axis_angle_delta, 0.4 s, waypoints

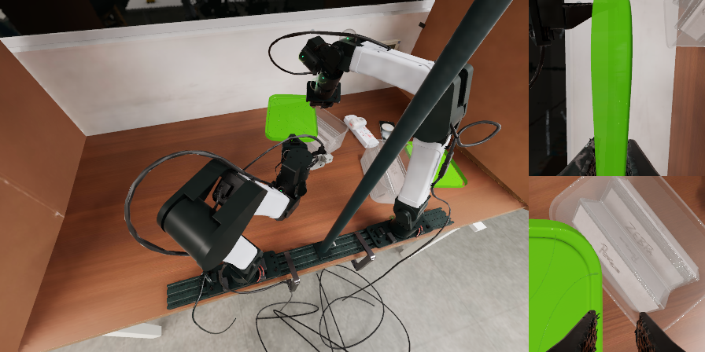R 414 -118 228, 46 -18 -87, -35 -94 1, 24. L 283 21 217, 95 -31 -3, -3 0 -100, 14. Camera -168 234 667, 59 -16 -79, -26 -96 0

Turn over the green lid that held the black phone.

right position: -0.5 0.1 1.5; rotation: 0.35 0.68 0.65 0.9; gripper: 2.6
left position: -0.2 -0.1 0.0; rotation: 0.35 -0.20 -0.91 0.8; gripper: 0.0
